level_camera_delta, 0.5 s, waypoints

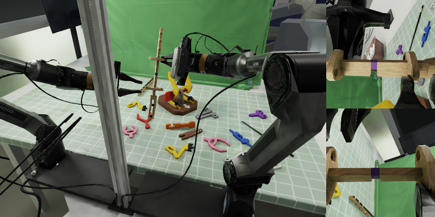R 7 231 657, -79 14 59, 12 -92 38, 8. L -82 302 610, 99 16 7, -12 92 -38, 24. Camera 531, 0 54 84, 100 0 0

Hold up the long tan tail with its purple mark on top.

R500500500500500500492 L532509508500499500499
